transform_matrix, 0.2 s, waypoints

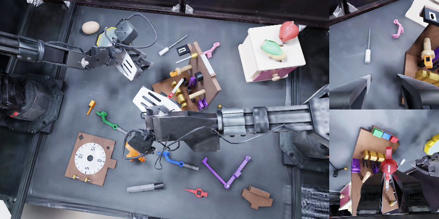R 28 7 145, 44 6 -89, 44 85 27, 7. L 177 88 87, 43 -65 -63, -71 -67 21, 38. Camera -128 -18 718, 23 4 -97, 13 -99 -1
right matrix: -0.779 0.443 0.445 0.028 0.517 0.854 0.055 0.007 -0.355 0.273 -0.894 0.145; gripper: 0.007
left matrix: 0.559 -0.709 0.431 0.177 -0.353 -0.673 -0.649 0.088 0.750 0.211 -0.626 0.087; gripper: 0.038

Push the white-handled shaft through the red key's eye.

right matrix: -0.727 0.553 0.407 0.046 0.605 0.796 -0.002 0.015 -0.326 0.245 -0.913 0.140; gripper: 0.000
left matrix: 0.459 -0.712 0.531 0.203 -0.371 -0.697 -0.614 0.083 0.807 0.084 -0.584 0.063; gripper: 0.039
